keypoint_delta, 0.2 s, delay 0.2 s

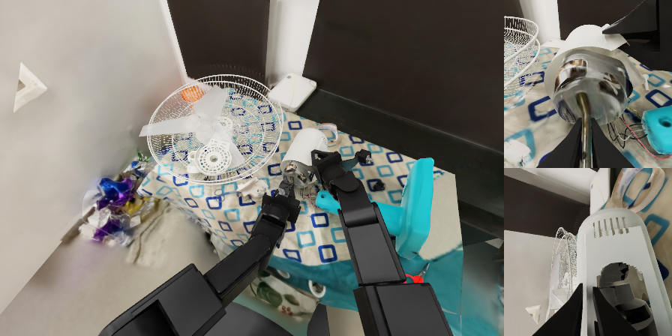R 180 537 355, -25 38 89, 39 88 -26, 9. L 110 596 279, 43 27 86, 90 -6 -43, 9. Base. Camera 655, 0 87 50, 100 0 0

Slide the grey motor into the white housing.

R500500500503508498496492502 L503503506492501504509500496 B500500500
